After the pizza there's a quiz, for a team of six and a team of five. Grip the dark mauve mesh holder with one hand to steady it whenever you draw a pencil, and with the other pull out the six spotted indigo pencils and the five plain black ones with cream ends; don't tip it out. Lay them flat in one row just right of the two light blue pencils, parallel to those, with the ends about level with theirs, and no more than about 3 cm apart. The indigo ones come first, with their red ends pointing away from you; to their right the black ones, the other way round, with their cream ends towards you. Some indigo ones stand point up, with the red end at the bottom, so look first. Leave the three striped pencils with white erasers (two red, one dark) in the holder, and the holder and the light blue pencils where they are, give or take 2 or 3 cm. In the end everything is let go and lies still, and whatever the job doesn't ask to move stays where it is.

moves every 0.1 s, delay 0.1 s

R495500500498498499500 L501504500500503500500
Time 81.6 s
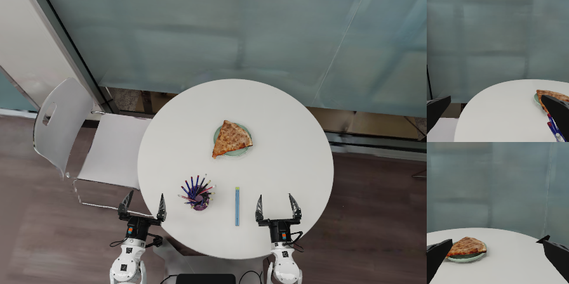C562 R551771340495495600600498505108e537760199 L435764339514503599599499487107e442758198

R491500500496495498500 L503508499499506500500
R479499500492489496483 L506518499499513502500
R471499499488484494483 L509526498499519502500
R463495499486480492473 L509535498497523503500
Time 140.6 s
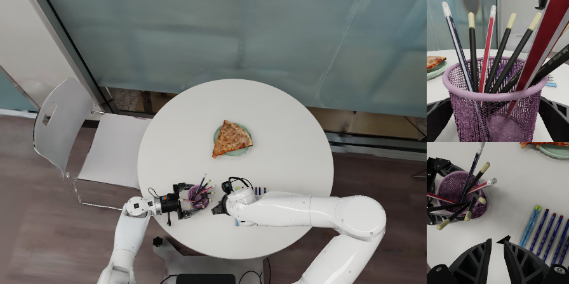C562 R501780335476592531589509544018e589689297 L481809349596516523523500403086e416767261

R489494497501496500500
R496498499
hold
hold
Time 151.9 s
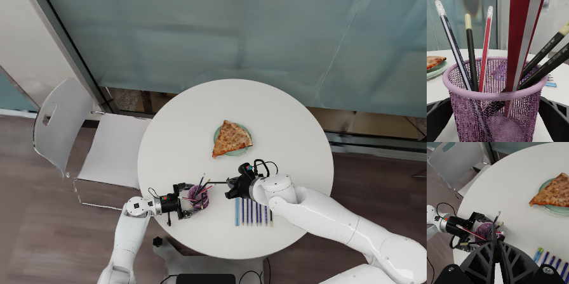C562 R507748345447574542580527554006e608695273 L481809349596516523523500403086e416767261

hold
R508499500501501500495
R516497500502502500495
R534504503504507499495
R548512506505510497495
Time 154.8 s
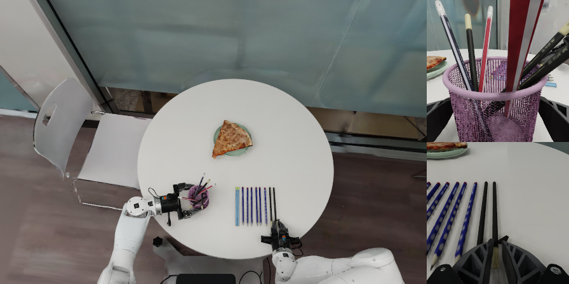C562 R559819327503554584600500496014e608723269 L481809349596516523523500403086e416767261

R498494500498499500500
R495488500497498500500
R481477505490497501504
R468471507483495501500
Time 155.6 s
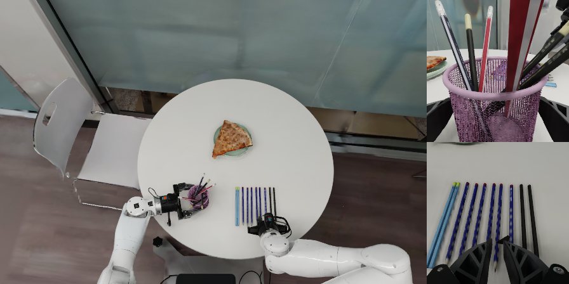C562 R538804330495580560600502506017e608713274 L481809349596516523523500403086e416767261

R447466508489494502500
R449464506490495501500
R450463504490495501500
R451463503491495501500
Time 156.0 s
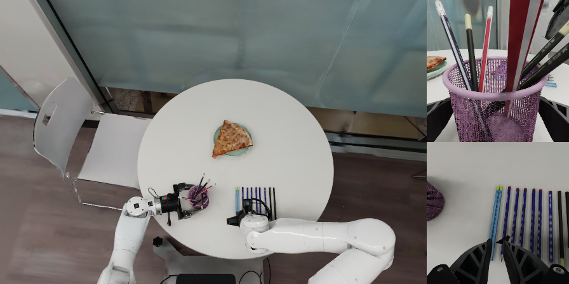C562 R517791330490590543599506512017e598708289 L481809349596516523523500403086e416767261

R453463505492496501500e470488531
R455466504492496501500
R467475505494497502500
R479483506497498501500
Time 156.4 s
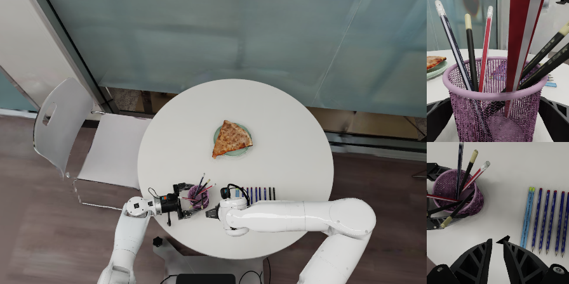C562 R500779330486594530598509517017e587704300 L481809349596516523523500403086e416767261

R491493503e491490506
R496497502e496492502
hold
hold
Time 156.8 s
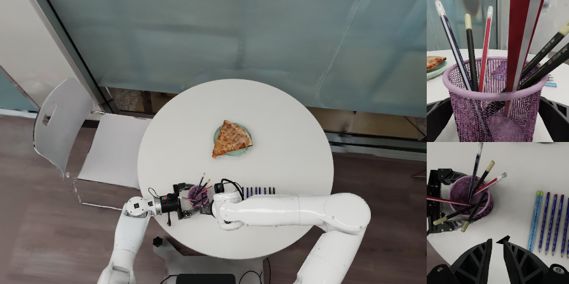C562 R497777331486594530598509518017e584701303 L481809349596516523523500403086e416767261

hold
R496504501501504501500
R492507502502507502500
R482513499503512504500
R473517498504518505500
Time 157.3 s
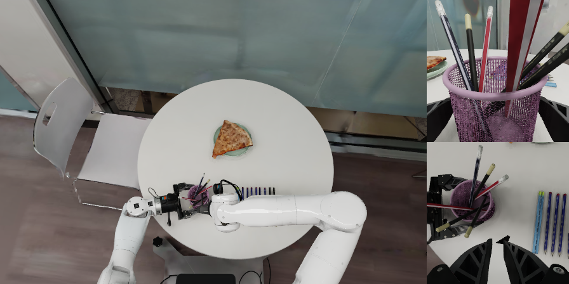C562 R493779332486592535599513506017e579703306 L481809349596516523523500403086e416767261

R472517493503517505500e464506518
R474514491503515505500e464502515
R486515501502509502500
R495519507501503501500
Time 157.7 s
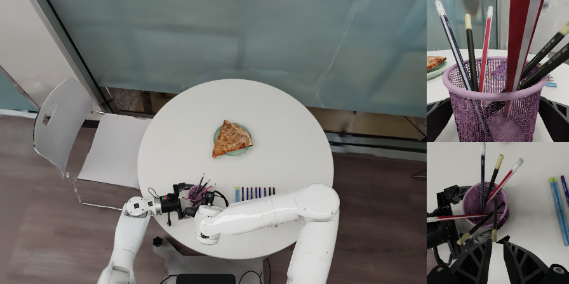C562 R483785331488590542597520486017e568706311 L481809349596516523523500403086e416767261

R500519510
R500517507e494501502
R499512505e494498502
R501508505
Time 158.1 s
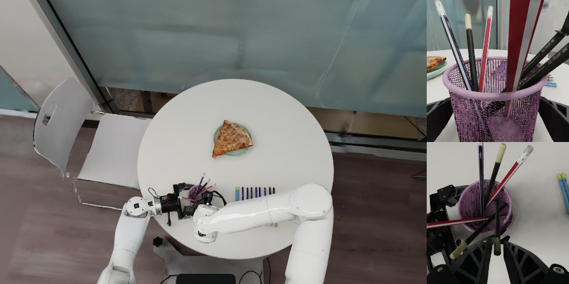C562 R483791334488590542597521484017e565708312 L481809349596516523523500403086e416767261

R500504503500500499483
R500502500499500499483
R500501499499500500495
R500501499500500500495
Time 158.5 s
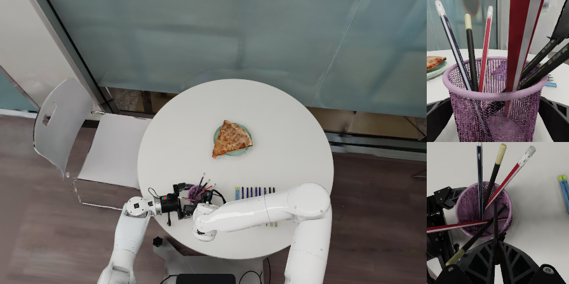C562 R483792335488590543597520484006e565708312 L481809349596516523523500403086e416767261

R500501499500500500495
R501491492
R502482484
R502470476
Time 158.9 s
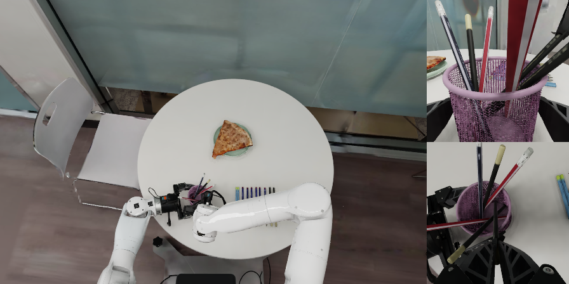C562 R483789332489590543597520484006e565705312 L481809349596516523523500403086e416767261

R503463471
R504451477e506466496
R506442485e510461493
R507437506
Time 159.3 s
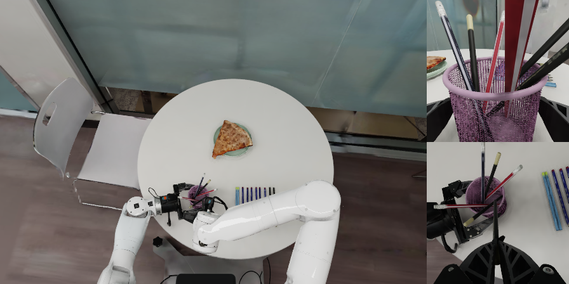C562 R486770323489590541597519483006e568696310 L481809349596516523523500403086e416767261

R507438519
R506453522
R504468519
R503486509
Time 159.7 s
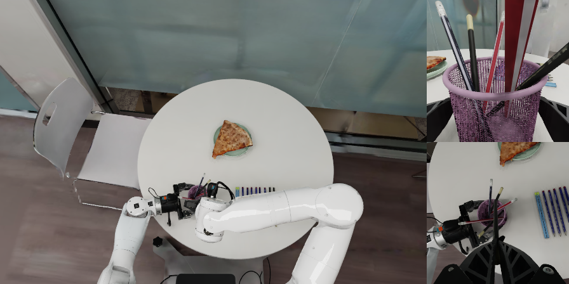C562 R488751329489590542597520484006e574687306 L481809349596516523523500403086e416767261

R501494504
hold
hold
R506497506
R512496511501500499495
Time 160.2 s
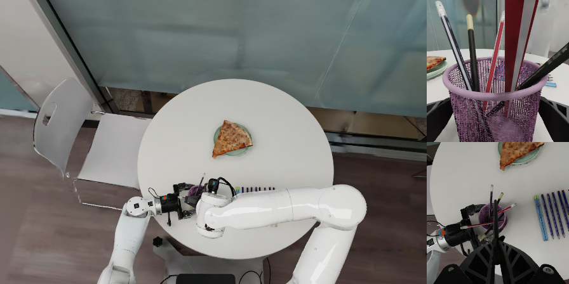C562 R489750331488590542597520484006e577687304 L481809349596516523523500403086e416767261

R528501520504500498495
R541508527505499498495
R550519524505500497495
R552525520506500496495
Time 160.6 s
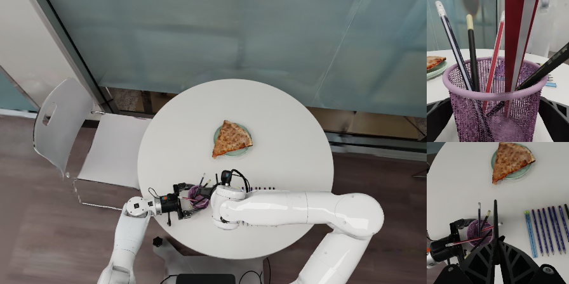C562 R504751342490586550597518487006e588690297 L481809349596516523523500403086e416767261

R552532513506499496495
R551535510506500496495
R551539504506500496495e529515465
R550540501506499496495e527516463
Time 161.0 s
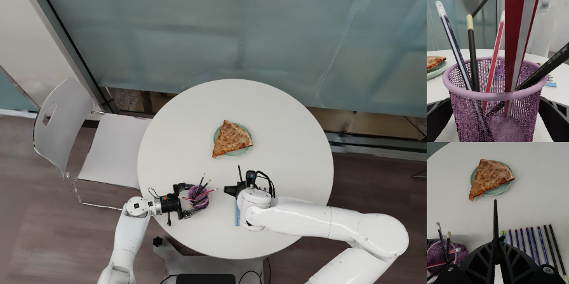C562 R525764348494580560598514490006e602697284 L481809349596516523523500403086e416767261

R549542495506499495495
R547544492507499495495
R545546485506499495495
R544547480506500496495
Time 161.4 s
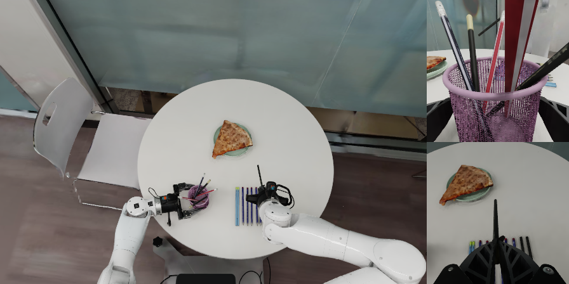C562 R545779348499571570600508494006e611704268 L481809349596516523523500403086e416767261

R540547474506500496495
R539549469506500495495
R530545467506499496495
R524542465505500496495
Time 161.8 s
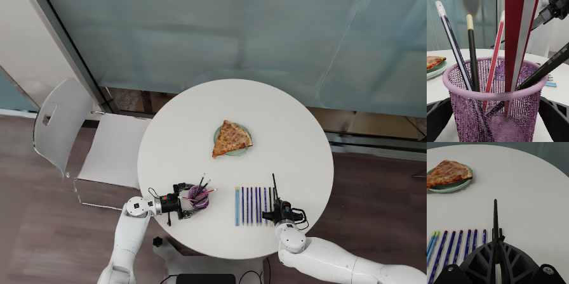C562 R560795338501561579600503496006e614709256 L481809349596516523523500403086e416767261

R514535471502500497495
R507532476
R502530483
R500533485
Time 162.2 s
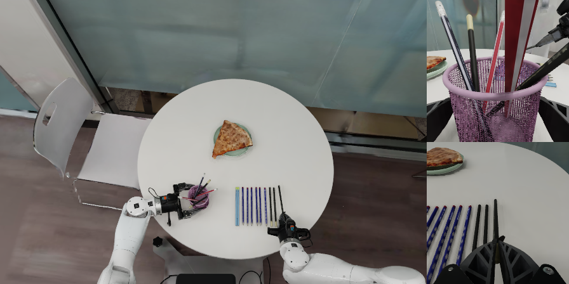C562 R564808330503558581600501495006e613712259 L481809349596516523523500403086e416767261

R499530489
R500527490
R500520493499499499514
R500515495499499499508
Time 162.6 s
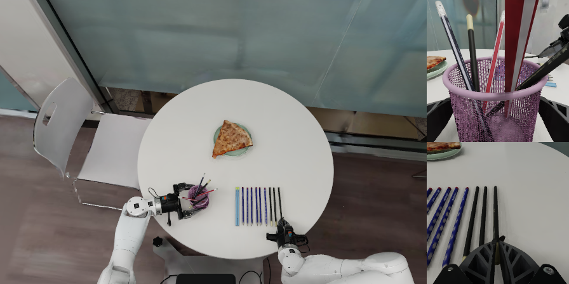C562 R564817327503559581600500496009e610717266 L481809349596516523523500403086e416767261

R500508497e499506500
R500503498e501503497
hold
hold
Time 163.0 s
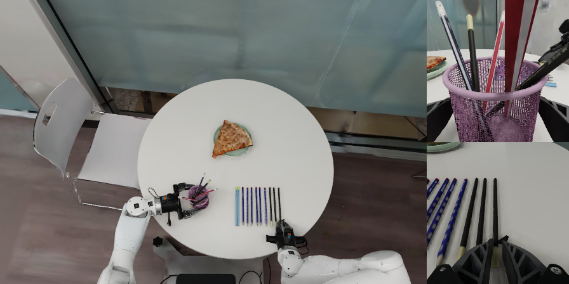C562 R564819327503559581600500496015e610718267 L481809349596516523523500403086e416767261

hold
R496493500
R493486501
R477474511500498500505
R464467518500495498505
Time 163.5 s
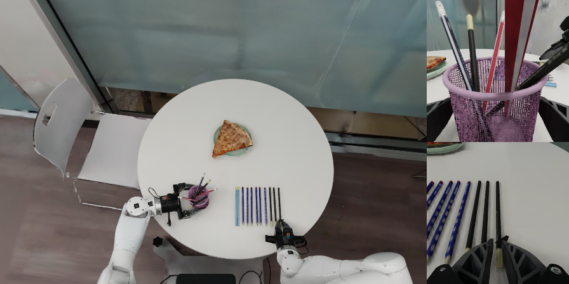C562 R561815327503560580600498498016e610717268 L481809349596516523523500403086e416767261

R452464523501491497500
R449466522500489495500
R448465521499487494500
R447464520499485493500
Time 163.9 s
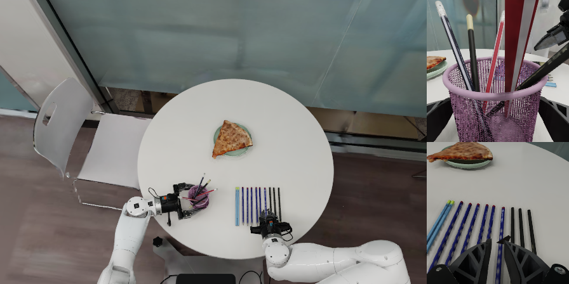C562 R541802335496562578599490513019e607714276 L481809349596516523523500403086e416767261

R448462520499483492500
R448462519499482491500e485487526
R449461519499481490500e483484526
R448461517499480490500
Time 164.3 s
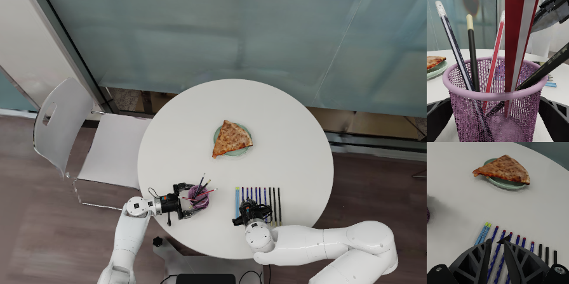C562 R521788342486567573589477539019e600708287 L481809349596516523523500403086e416767261

R449462517500479490500
R452465517499479489500
R465477514499485492500
R476486511501490496500
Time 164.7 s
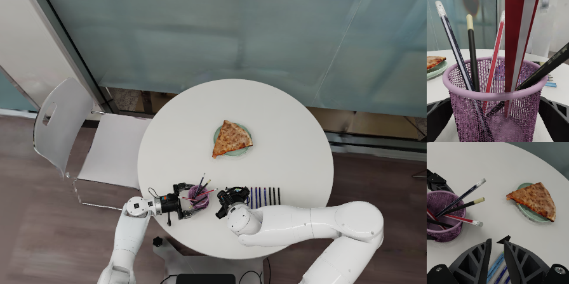C562 R502775348476572566571466562019e591700297 L481809349596516523523500403086e416767261

R489497504500495497500
R497497503
hold
hold
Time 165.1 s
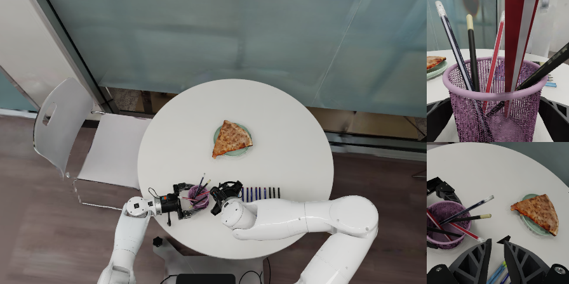C562 R499775349475572564567465565019e589697299 L481809349596516523523500403086e416767261

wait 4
R498501500497500503500
R497502501495500506500
R496503505490499511500
R494505506484498516500
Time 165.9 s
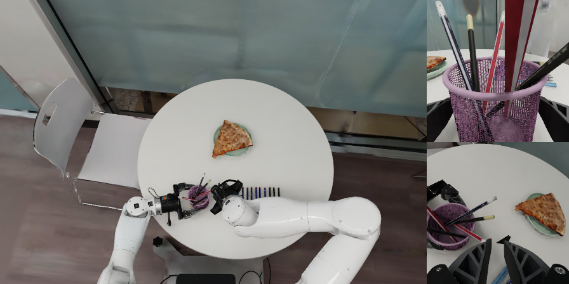C562 R497776348467576556568478570019e591698297 L481809349596516523523500403086e416767261

R496505513483500517500
R496506516482500518500
R497508519482499518500
R500508522482499518500
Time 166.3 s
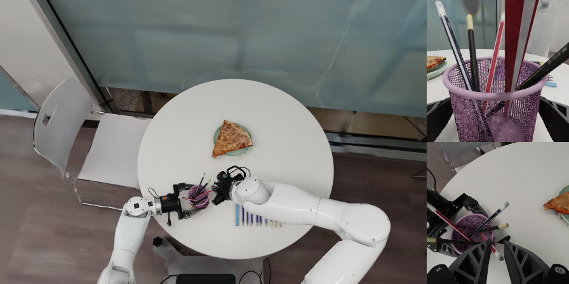C562 R494778353444576534566517573019e594701295 L481809349596516523523500403086e416767261

R499511521481499518500
R498514520481500518500
R494518513487500512500
R490521506492500506500
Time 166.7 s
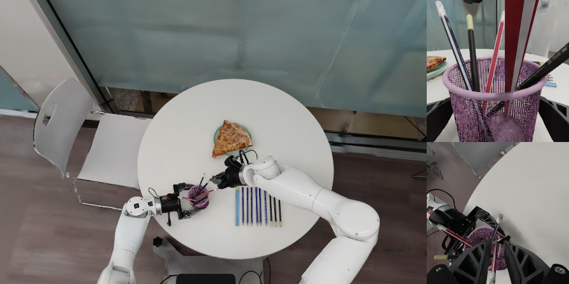C562 R492782360426566515557549566019e590706298 L481809349596516523523500403086e416767261

R486518499496500503500
R488517499
R490512498
R493509498
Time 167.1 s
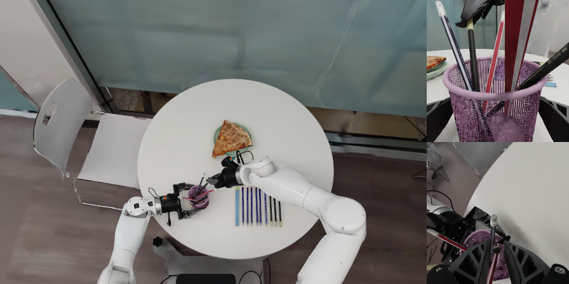C562 R487788360424564512555553564019e586710301 L481809349596516523523500403086e416767261

R497505500500500500482
R499503500500500500482
R499501499500500500494
R499501499500500500495
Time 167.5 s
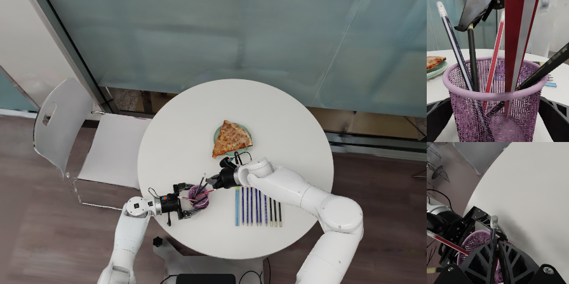C562 R486789360424564512556553564006e586710301 L481809349596516523523500403086e416767261

R499501499500500500495
R499501499500500500495
R505492502
R511482505
R519468510
R523461512
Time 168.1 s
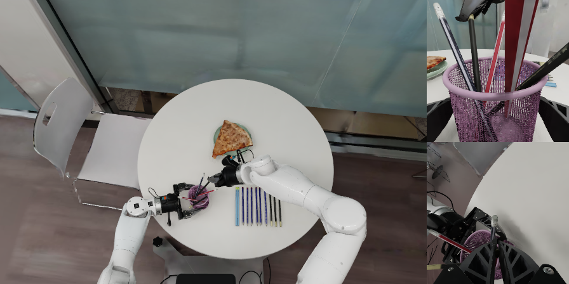C562 R491783361425565511555553564006e588707299 L481809349596516523523500403086e416767261

R525451511
R526444508
R521439500e519481480
R517438493e519482478
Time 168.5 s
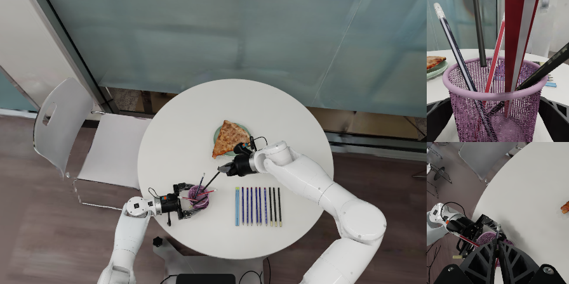C562 R501762363425565512556553563006e594699294 L481809349596516523523500403086e416767261

R510452491
R506467493
R502486495
R500495499
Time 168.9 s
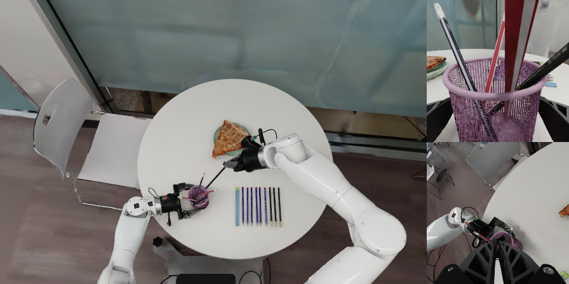C562 R504747361424564512555553564006e599695288 L481809349596516523523500403086e416767261

hold
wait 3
R508497500502503499495
R515494500504506498495
R532492499508512496495
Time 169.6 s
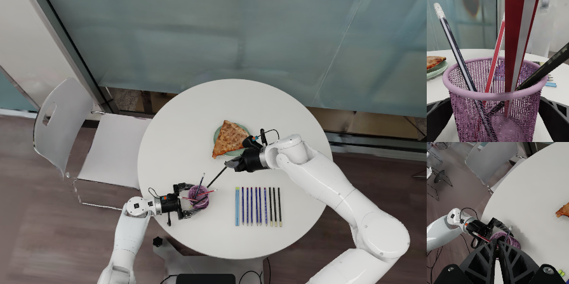C562 R507746361426565517559550563006e602695283 L481809349596516523523500403086e416767261

R546494497511517493495
R552506494511519493495
R551518491511519493495
R550529489510519493495
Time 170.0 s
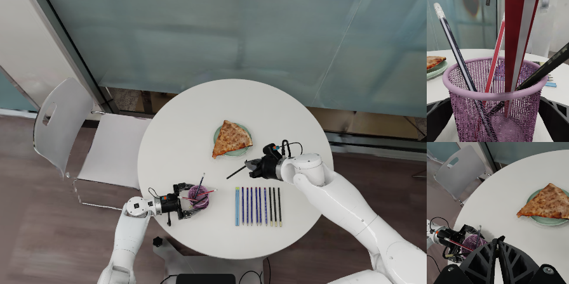C562 R529748360443567548580532550006e611699265 L481809349596516523523500403086e416767261

R545533489510518493495
R543540487510518493495
R541543485510518494495
R538546482508517494495
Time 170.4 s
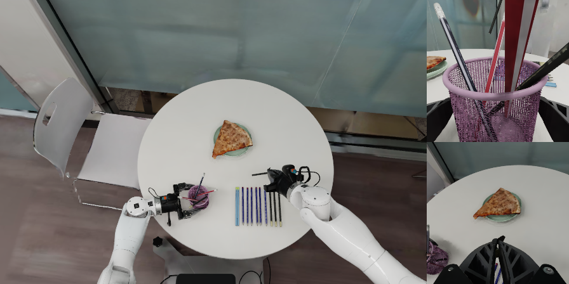C562 R549762358467560573594516529006e615706248 L481809349596516523523500403086e416767261

R537546481508517493495
R535546479507517494495
R533547476507516494495
R525541476505513495495
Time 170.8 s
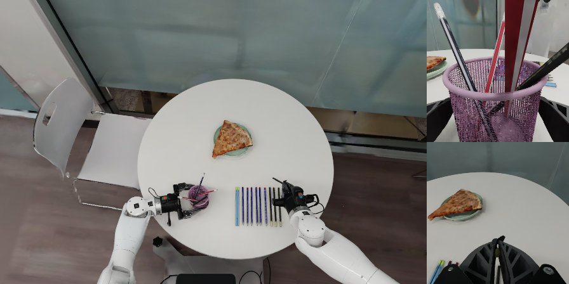C562 R565777351494549587600503505006e615708242 L481809349596516523523500403086e416767261

R517537477502509497495
R509529479500504498495
R503528478
R501529475497500500495
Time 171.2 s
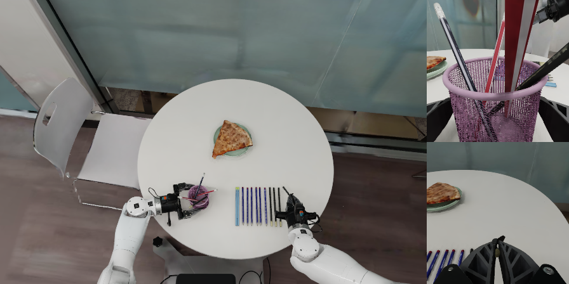C562 R570789343503547588600501496006e615709247 L481809349596516523523500403086e416767261

R500535469496500500495
R500544466494500499494
R500548469493499499494
R500544477495499500494
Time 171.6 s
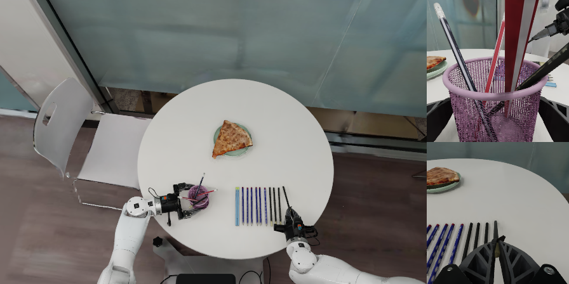C562 R569803333503551586600501496007e614711253 L481809349596516523523500403086e416767261

R500541481495500499494
R500534487496500499494
R501527491
R501519494499499499514
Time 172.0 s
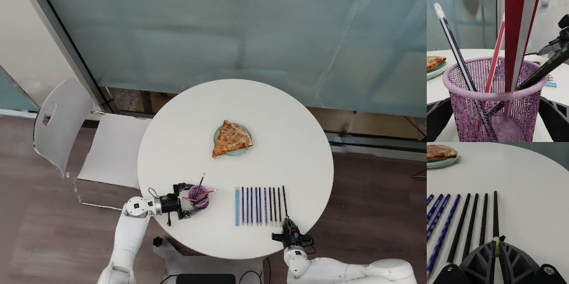C562 R569816328503554584600501496007e612716263 L481809349596516523523500403086e416767261

R501514495499499499507
R501508498
R500503499
hold
